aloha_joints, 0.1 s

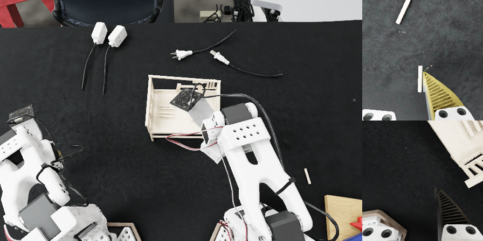R joints -14 -24 26 84 -54, 155 -80 86, 6 2 -100, 76 -65 3, 16. L joints -43 -10 32 67 -102, 130 216 40, 0 1 -100, 44 -90 0, 2. Camera -10 -7 545, 43 -1 -90, -1 -100 0
[-0.743, -0.168, 0.567, 1.165, -1.786, 0.02, -0.252, -0.417, 0.462, 1.466, -0.940, 0.14]

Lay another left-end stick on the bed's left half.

[-0.436, -0.406, 0.704, 1.243, -1.303, 0.00, 0.098, -0.541, 0.657, 1.425, -0.854, 0.16]
